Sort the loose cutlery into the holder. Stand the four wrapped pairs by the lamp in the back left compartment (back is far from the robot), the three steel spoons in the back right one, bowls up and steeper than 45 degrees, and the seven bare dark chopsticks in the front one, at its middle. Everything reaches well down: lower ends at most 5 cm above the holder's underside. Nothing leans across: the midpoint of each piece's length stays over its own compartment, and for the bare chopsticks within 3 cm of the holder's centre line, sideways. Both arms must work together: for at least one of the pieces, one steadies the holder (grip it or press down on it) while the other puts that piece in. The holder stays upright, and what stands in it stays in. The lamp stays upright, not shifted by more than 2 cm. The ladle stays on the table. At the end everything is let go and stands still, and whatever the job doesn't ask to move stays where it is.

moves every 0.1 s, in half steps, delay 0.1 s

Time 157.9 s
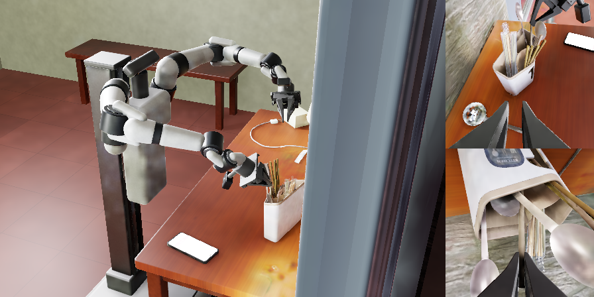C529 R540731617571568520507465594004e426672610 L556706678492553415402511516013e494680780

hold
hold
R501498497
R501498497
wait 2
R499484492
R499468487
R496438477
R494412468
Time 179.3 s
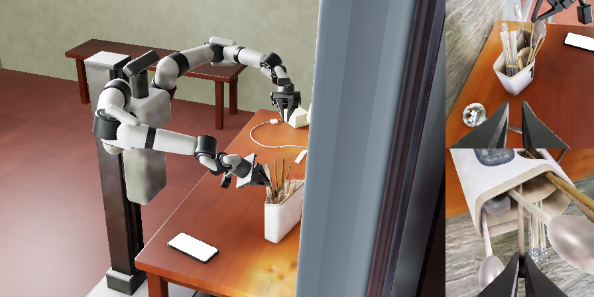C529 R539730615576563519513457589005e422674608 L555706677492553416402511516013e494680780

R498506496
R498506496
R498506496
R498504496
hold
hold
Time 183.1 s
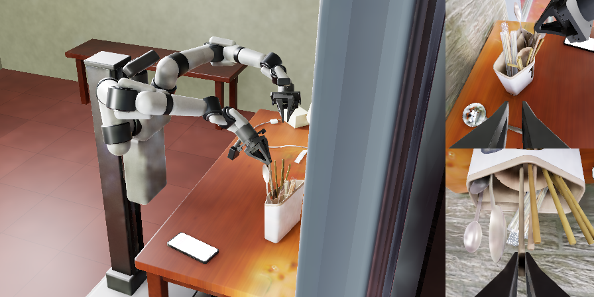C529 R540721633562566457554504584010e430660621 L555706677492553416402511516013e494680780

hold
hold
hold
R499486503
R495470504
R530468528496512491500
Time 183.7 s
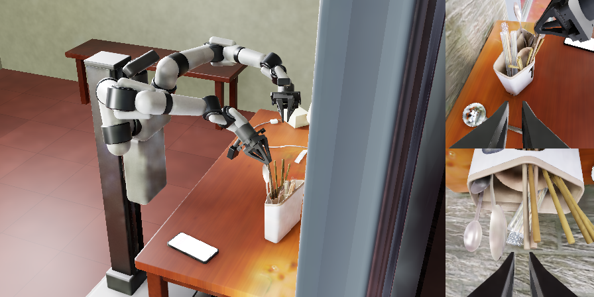C529 R540720634562566457553505585013e431660622 L555706677492553416402511516013e494680780

R562482551493526484500
R587506579494526483500
R590522582493526484500
R565542556495520489500
R537560542498508495500
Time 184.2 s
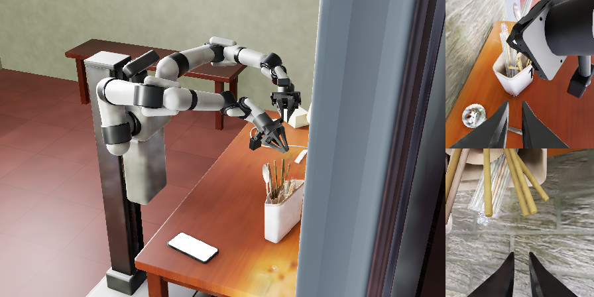C529 R556717645559554440571501571013e449662630 L555706676491553416402511517013e494680780

R513558514
R508546499
R505522498
R505506496
R504498498
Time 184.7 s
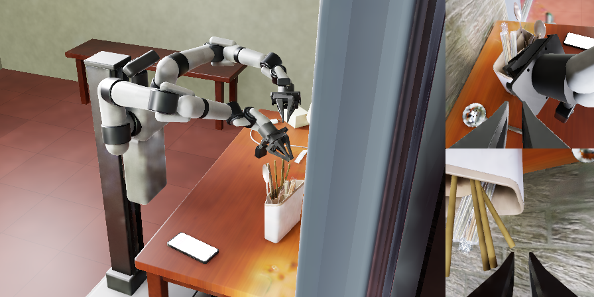C529 R559728650559553439572501570013e458668634 L555706677492553416402511516013e494680780

R503498497
R503498497
R503498497
R503498497
hold
hold
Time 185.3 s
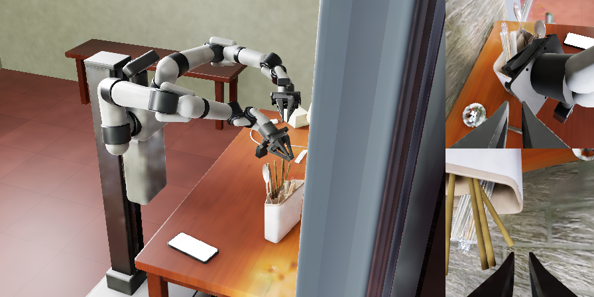C529 R559727650559553438572501569013e458668634 L555706677492553416402511516013e494680780

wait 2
R496500495
R491500491
R484502485
R478502481
R478500479
R477498478
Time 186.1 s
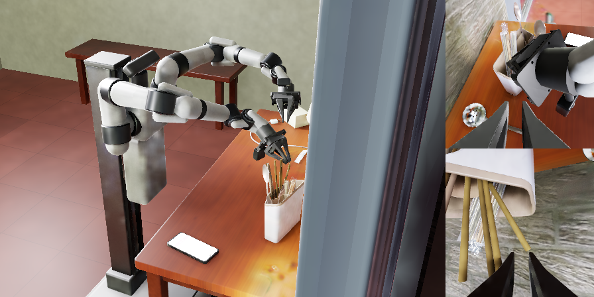C529 R556728646557553437573501568013e456667632 L555706677492553416402511516013e494680780

R477498478
R478498479
R481498482
R482500484
R483500488
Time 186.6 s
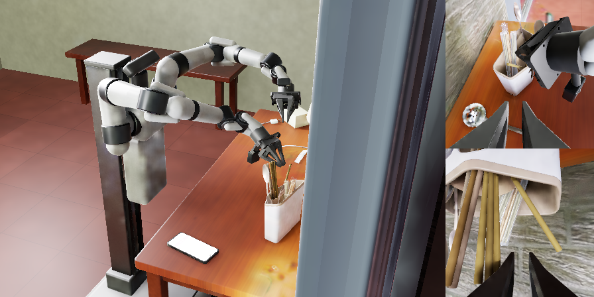C529 R551728640557553437573501568013e450665629 L555706677492553416402511516013e494680780

R483498488
R484498490
R484500490
R489500494
R491498495
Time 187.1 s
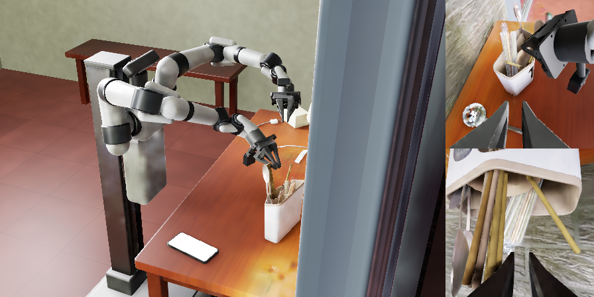C529 R547728637557553437573501568013e447664627 L555706677492553416402511516013e494680780

R490500498
R490500498
R494500501
hold
R498502505
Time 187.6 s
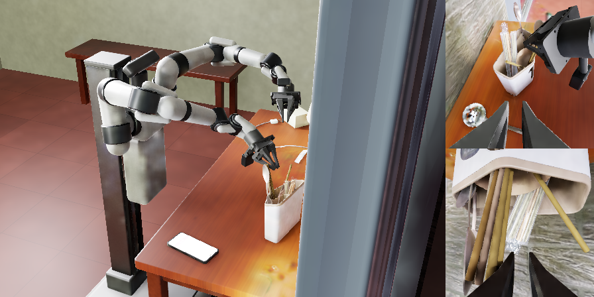C529 R546727635557552437574501568013e445664626 L555706677492553416402511516013e494680780

R498502505
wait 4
R502500504
R502500505
R503498516
R502496523
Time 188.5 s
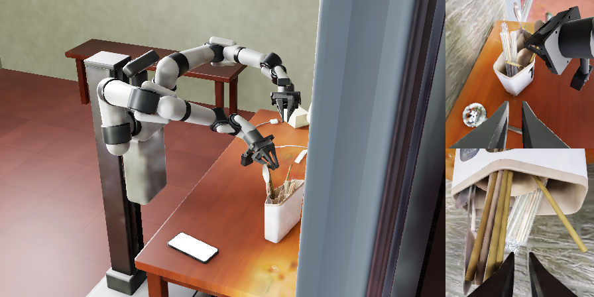C529 R546728636558553438573501569013e444663626 L555706677492553416402511516013e494680780

R480486542
R459474554
R429466552502482499500
R411464536502470499500
R426472511500474500500
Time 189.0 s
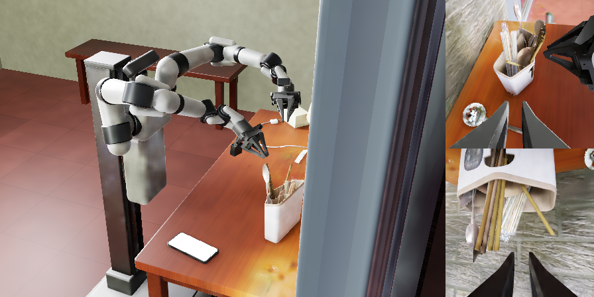C529 R536723649564553444566500575013e439659627 L555706677492553415402511516013e494680780

R451480502500482500500
R479488498500492500500
R490498498
hold
hold
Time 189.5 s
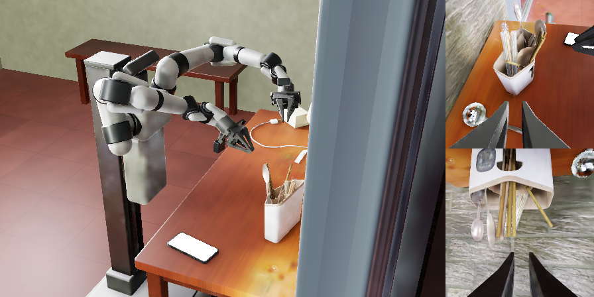C529 R527720650570553452557500582013e425656624 L555706677492553415402511516013e494680780

hold
hold
hold
hold
hold
hold
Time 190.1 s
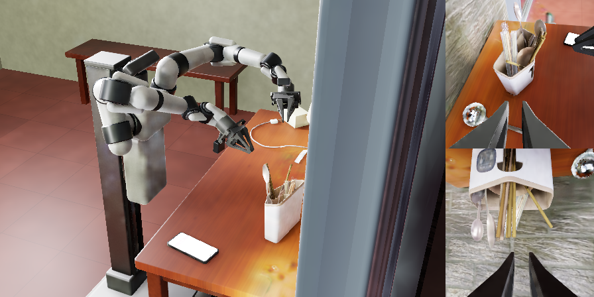C529 R527720650569554452557500582013e425656624 L555706677492553415402511516013e494680780

hold
hold
hold
hold
hold
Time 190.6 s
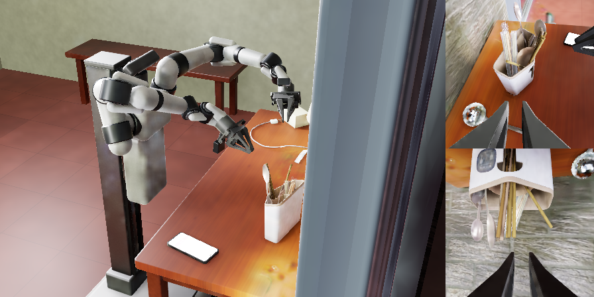C529 R527720650569554452557500582013e425656624 L555706677492553415402511516013e494680780

done
